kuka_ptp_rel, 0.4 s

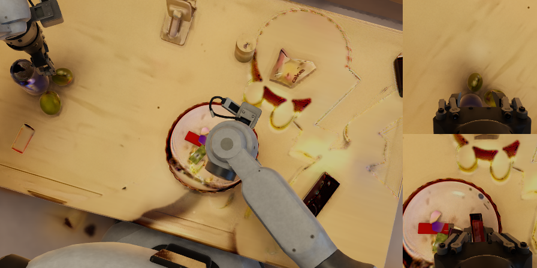R joints -43 74 -30 87 100 -28 77, 349 -31 88, 15 -7 -99, -10 -99 5, 22. L joints -31 -40 127 -76 -73 21 19, 402 447 142, 0 0 -100, -78 -63 0, 59. Camera 158 -9 1266, 17 6 -98, 32 -95 0

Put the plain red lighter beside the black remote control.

R: PTP_REL {A1 0.65, A2 -0.66, A3 -1.08, A4 0.04, A5 0.65, A6 0.91, A7 -0.29}
R: GRIP(0.0)
L: GRIP(60.4)
